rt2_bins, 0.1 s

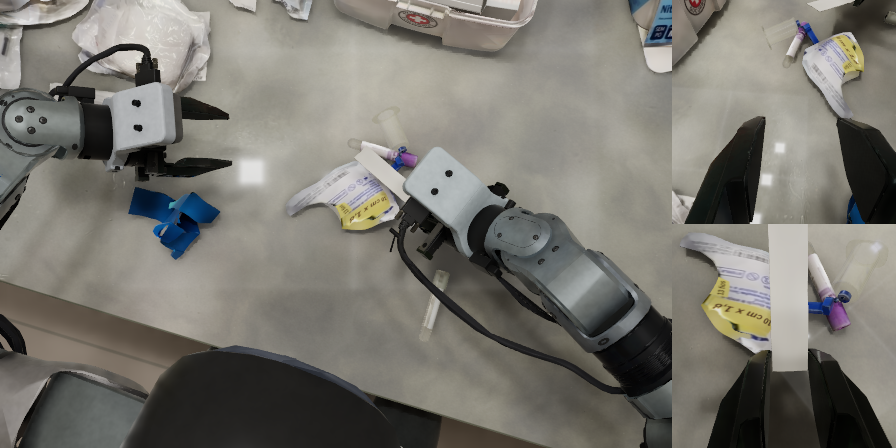R 249 -42 62, 17 58 -79, 93 -36 -6, 18. L 238 166 112, 31 -77 -56, -93 -37 -1, 41. Camera 155 4 714, 7 5 -100, 31 -95 -2

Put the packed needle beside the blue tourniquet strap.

0 126 133 136 158 134 131 255 128 118 134 104 129 126 130
